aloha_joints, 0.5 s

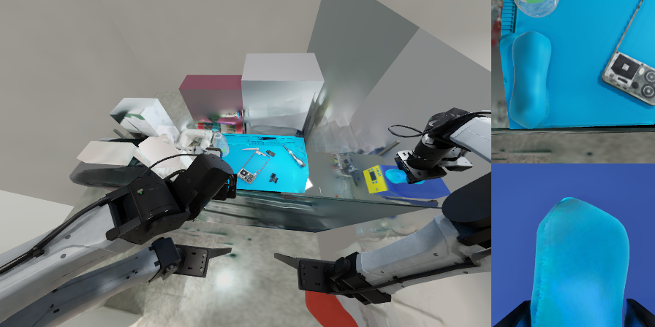R joints -33 115 92 -55 22 52, 323 -535 86, -5 -41 -91, -100 -3 6, 44. L joints -45 60 48 -47 -28 -37, 233 126 159, 65 0 -76, -1 -100 -1, 98. Camera 58 1 550, 51 8 -86, 9 -100 -4
[-0.785, 1.039, 0.832, -0.826, -0.483, -0.647, 1.00, -0.577, 2.004, 1.599, -0.961, 0.379, 0.909, 0.45]

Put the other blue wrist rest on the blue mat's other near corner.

[-0.785, 1.039, 0.833, -0.826, -0.483, -0.647, 1.00, -0.302, 1.630, 1.166, -0.758, 0.299, 0.631, 0.00]
